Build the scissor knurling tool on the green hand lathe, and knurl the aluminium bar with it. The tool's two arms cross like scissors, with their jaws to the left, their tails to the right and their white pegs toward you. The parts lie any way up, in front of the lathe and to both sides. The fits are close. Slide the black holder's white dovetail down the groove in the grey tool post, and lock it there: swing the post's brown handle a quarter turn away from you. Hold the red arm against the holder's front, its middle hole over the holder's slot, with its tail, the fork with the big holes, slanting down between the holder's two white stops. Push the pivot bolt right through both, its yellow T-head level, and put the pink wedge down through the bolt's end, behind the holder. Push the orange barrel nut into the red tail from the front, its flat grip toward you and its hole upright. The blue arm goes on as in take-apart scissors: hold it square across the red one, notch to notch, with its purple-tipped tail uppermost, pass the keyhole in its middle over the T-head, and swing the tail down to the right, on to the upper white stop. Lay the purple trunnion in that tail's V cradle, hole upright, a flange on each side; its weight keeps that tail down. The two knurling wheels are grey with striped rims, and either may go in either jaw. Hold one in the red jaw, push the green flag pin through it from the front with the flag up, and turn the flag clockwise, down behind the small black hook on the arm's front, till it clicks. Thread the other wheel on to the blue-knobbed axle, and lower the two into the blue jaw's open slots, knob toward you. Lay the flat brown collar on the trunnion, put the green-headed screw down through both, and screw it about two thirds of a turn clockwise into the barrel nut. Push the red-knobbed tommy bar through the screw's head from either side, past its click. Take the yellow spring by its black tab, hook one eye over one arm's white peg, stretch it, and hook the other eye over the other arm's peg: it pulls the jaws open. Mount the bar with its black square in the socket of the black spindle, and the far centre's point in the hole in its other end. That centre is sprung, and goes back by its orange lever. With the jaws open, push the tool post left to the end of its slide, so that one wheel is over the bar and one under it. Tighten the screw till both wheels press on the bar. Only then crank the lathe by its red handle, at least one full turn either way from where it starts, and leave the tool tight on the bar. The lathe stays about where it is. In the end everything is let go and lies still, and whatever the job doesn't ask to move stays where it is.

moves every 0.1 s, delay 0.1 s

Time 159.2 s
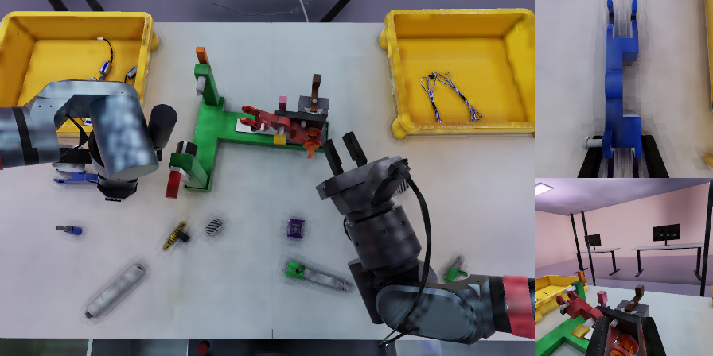C573 R530609299459490590590508542024e602571234 L426650295456590502502499600028e413552266

R516513478497476490500e528469500
R521518476494478489500e525469500
R524520475493481488500e521471499
R526520478493485487500e517474499
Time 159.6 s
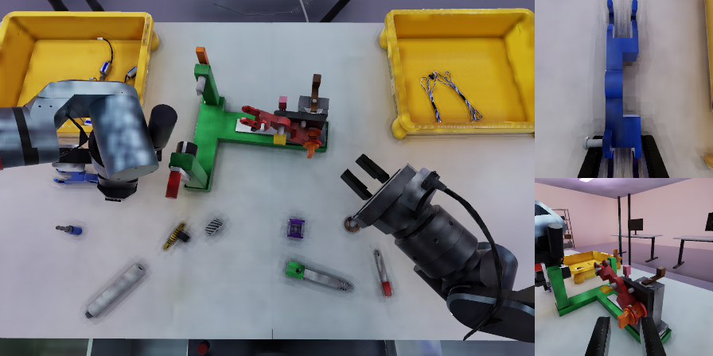C573 R537615288429502570570501571024e613558234 L426650295456590502502499600028e413552266

R524518482493489489500e513478499
R520513487494492491500e509483499
R512508492497495494500e505490499
R504502498e502497500
